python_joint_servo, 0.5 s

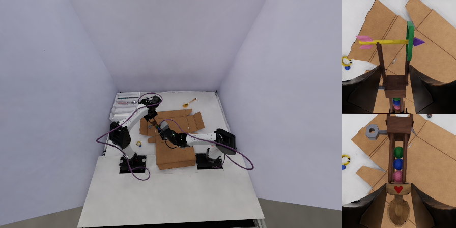R joints 72 88 47 11 28 14, 193 68 138, 68 59 -43, 66 -75 2, 40. L joints -33 98 88 -70 -27 -68, 310 167 167, 37 31 -88, 62 -78 -1, 48. Camera -167 16 957, 54 -3 -84, -3 -100 1
right.servo_j([1.264, 1.529, 0.815, 0.187, 0.492, 0.247])
right.gripper.move(0.040)
left.servo_j([-0.571, 1.709, 1.528, -1.218, -0.469, -1.187])
left.gripper.move(0.048)

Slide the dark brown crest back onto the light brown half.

right.servo_j([1.250, 1.526, 0.812, 0.289, 0.562, 0.261])
right.gripper.move(0.000)
left.servo_j([-0.620, 1.707, 1.515, -1.259, -0.398, -1.206])
left.gripper.move(0.006)
